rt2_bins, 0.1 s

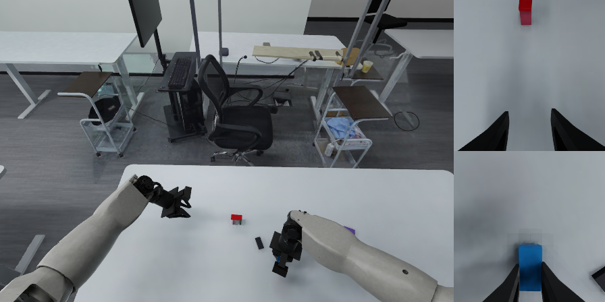R 431 -138 28, -17 7 -98, 43 90 -1, 20. L 575 208 105, -1 -64 -77, -100 1 0, 38. Base. Camera 159 61 887, 68 0 -73, 0 -100 0

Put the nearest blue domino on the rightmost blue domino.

0 128 128 127 128 128 127 217 128 128 128 128 128 128 145 128 128 128
